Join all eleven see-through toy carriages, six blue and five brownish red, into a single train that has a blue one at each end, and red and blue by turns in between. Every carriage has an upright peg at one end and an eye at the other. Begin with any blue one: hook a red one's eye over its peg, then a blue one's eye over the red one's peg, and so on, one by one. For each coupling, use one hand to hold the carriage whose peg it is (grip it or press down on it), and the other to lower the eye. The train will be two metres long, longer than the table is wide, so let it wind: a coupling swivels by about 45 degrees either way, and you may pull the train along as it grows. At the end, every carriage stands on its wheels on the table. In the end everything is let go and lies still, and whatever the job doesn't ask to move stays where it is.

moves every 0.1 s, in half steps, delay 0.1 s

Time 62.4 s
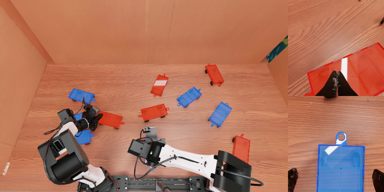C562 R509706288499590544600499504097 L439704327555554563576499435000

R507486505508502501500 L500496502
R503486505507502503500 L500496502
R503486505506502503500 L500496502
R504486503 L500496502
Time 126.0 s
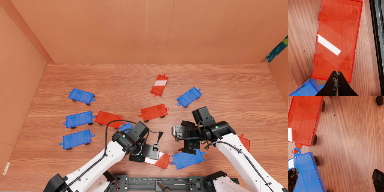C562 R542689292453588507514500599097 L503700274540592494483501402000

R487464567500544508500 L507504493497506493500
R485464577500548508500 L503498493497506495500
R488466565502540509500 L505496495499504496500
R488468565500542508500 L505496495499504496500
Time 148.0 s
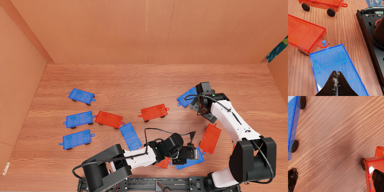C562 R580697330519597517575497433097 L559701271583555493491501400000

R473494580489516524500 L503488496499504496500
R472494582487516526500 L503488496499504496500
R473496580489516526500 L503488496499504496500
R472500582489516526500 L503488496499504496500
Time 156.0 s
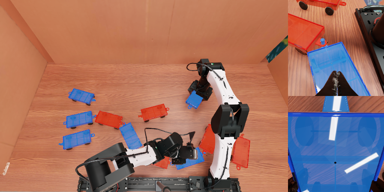C562 R579700350499600496584498445070 L558704271582556490489498401000

R530454479512460502490 L513414509
R530454483512462502490 L549404534509496485500
R530456483514462503490 L568426550509492485500
R530456483513464505490 L569460556506490491500
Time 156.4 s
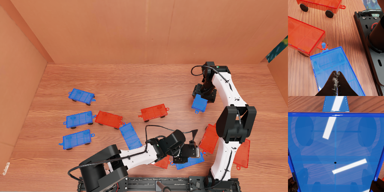C562 R583699347499600496592499461070 L561696272582556490489498401000

R530454479511462504490 L566488559500488498500
R530454481513462505490 L565494563500486502500
R526456483513464505490 L566488561500484500500
R526458481513462505490 L569482564502484498500
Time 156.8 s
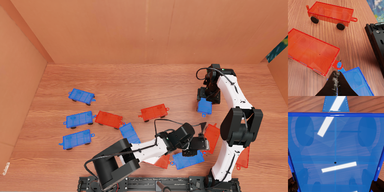C562 R588699342499600496598500480070 L573695281583555493492499400000

R526458481513462505490 L569484566500484498500
R526458483513464505490 L567486566500484500500
R526462483513464507490 L567488566500482500500
R526466483513462507490 L569486566500482500500
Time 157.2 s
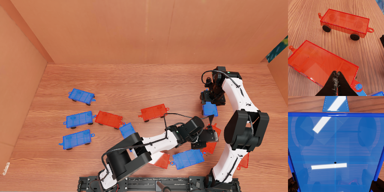C562 R592699339499600497600501497070 L584695290583555497497499400000

R522468482511462506490 L567486564500482498500
R522490482513462507490 L565494565500482498500
R519508483513462507490 L563500563500484500500
R518512481511468508490 L553504555500484500500
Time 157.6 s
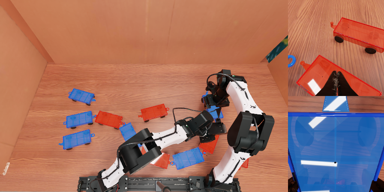C562 R596702336499600498599502513070 L593695298583555500501499400000

R512508492509480504490 L531516539502490498500
R505500505510490500490 L514524525503496496500
R502494511511498498490 L506526520
R504494509509502496490 L502526513502500498500
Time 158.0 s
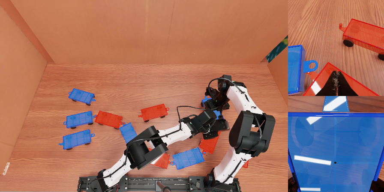C562 R598708334498600498597502523070 L598699303584554503504500400000

R507496505507504497490 L499526504502504498500
R505494505505504497490 L498522500
R501490504 L496528497
R501488504 L497532495
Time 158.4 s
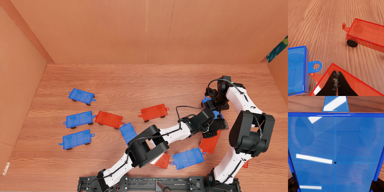C562 R599710334500600500597500523070 L599701304585552503503502400000

R499488504 L497528495
R497488504 L495530495
R497488504 L497528495
R497488504 L496524497
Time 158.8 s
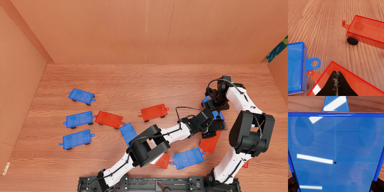C562 R599710334501600500597499523070 L599703304585552503502502400000

R497488504 L496522497
R497488504 L496518497
R497488504 L496514497
R497488504 L497514495
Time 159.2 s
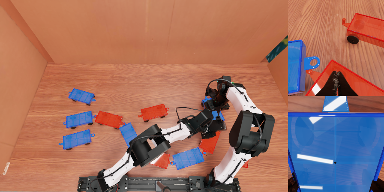C562 R599710334501600500597499522070 L599704304585552503502502400000

R497488504 L496514497
R499490504 L496514497
R499490504 L496514497
R499490504 L496514497
R500490502 L496514497
R500490502 L496512497
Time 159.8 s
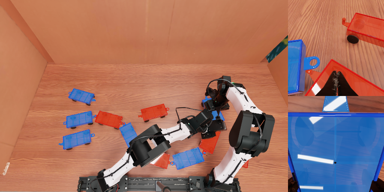C562 R599710334501600500598499522070 L598705304585553503502501400000

R500490502 L498508498
R500490502 L498504498
R500490502
R500490502
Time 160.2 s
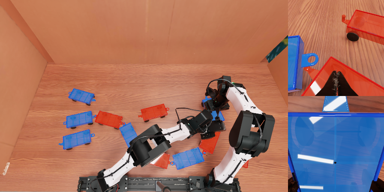C562 R599709334501600500598499522070 L598706304585553502502501400000

R500494502
hold
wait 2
R495504505502498500490 L500500500
R492506511 L500502498
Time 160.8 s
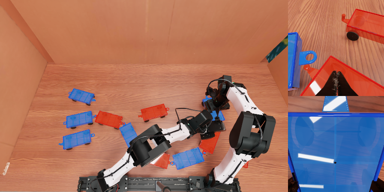C562 R599708335501600501598499522070 L598706304585553502502501400000

R490510510502496500490 L498504498
R488512510 L498506498
R490516510500496500490 L498508498
R488518510 L498506498
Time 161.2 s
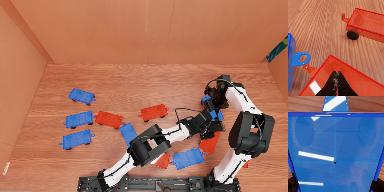C562 R598708337502600504597497523070 L598707304585553503502501400000

R493518507 L498506498
R496518501 L500504498
R500518502
R500518502
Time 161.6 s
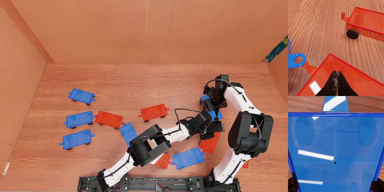C562 R597708338502600505597497524070 L597708303585553502502501400000

R500518502
R500518500
R500518502
R500518502
R500518502
R500518502
R500518502
R500514502
R501506504
R501498504
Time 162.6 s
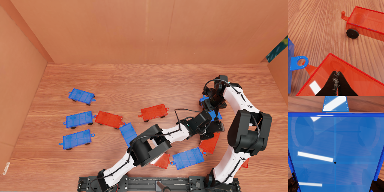C562 R597711337501600502597498524070 L597708303585553502502501400000

R501498504
R501498504
R501498504
R501498504
R501498504
R501498504
R501498504
R501498504
R502498502 L492518499497500506500
L487536495494498511500
R501516496496498501490 L487534493494498509500
R500532492491498502490 L487534493496498509500
R498538489489498502490 L487534495496498509500
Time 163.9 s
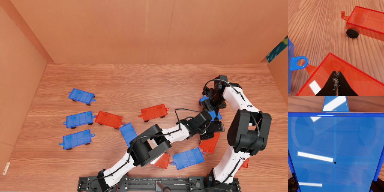C562 R597713337501600501597499524070 L597708303584554502502501400000

R501528496494500501490 L487534495496498509500
R502514502 L487534495494498509500
R502506500 L487534495496498509500
L487532495496498509500
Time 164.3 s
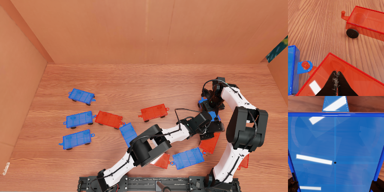C562 R597716337501600498597500524070 L597708303584554502502501400000

L487532495496498509500
L487532495496498509500
L490526498497498506500
L492520499
L494516499497500504500
L496510499500500502500
L498504500500500500500
L500500500500500498500
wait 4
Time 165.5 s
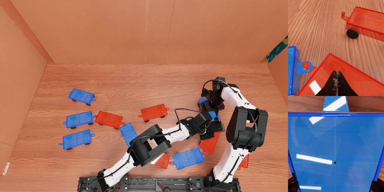C562 R597716337501600498597500524070 L598707303585553502502501400000

L498504498
L498506498
L496506497
L496506497
L496506497
L496506497
L496506497
L496506497
L496506497
L498504498
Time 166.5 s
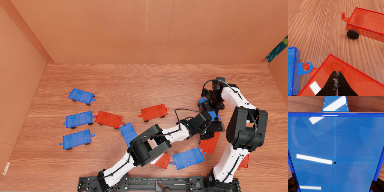C562 R597716337501600498597500524070 L597708303585553503502501400000

hold
hold
R498500498500500500529 L493518497497498506500
R498500498500500500529 L485536495494498511500
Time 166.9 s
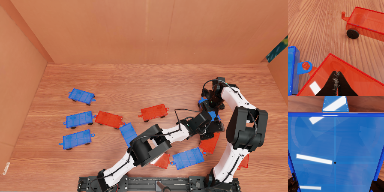C562 R597716337501600499597500524080 L597708303585553503502501400000

R501500496498500500517 L485536495494498511500
R501500496 L485534495494498511500
R503476496502502500500 L491506496497500507500
R506450499506504499500 L494476499497500506500
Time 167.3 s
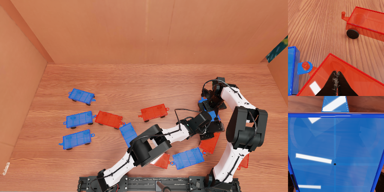C562 R597717337501600498597500524097 L597708303585553503502501400000

R510424502510504500500 L498446500500500502500
R511402508516504499500 L502418500503500496500
R521388496523510498500 L494410497503500493500
R526388479524514501500 L487400495506498491500
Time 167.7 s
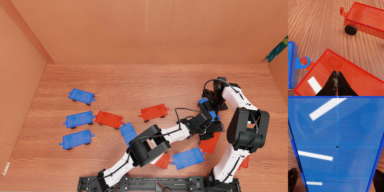C562 R598711335501600498597500523097 L595707302582558501502498400000

R529398453520518502500 L477394492506498489500
R517430452511516504500 L481406492506498489500
R514458446509516504500 L471428490505498493500
R516476438509516506500 L460448484503498494500
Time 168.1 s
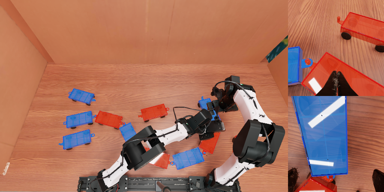C562 R602700328501600504599499515097 L592699300583556501502499400000

R520482426509518506500 L451454480503498494500
R521478431513520505500 L450448482503496493500
R519478434513518505500 L467444492506496491500
R519478432513518505500 L485444503506496491500
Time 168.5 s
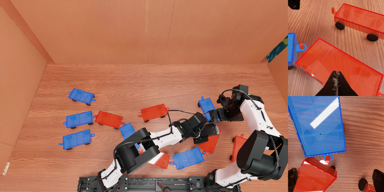C562 R606701316499600505600500506097 L585700296582558501502498400000

R519482434516518503500 L496448509506496491500
R516484436516516503500 L498452510505496493500
R519484432516516501500 L498452510505496493500
R522484429516516501500 L500452510506498491500
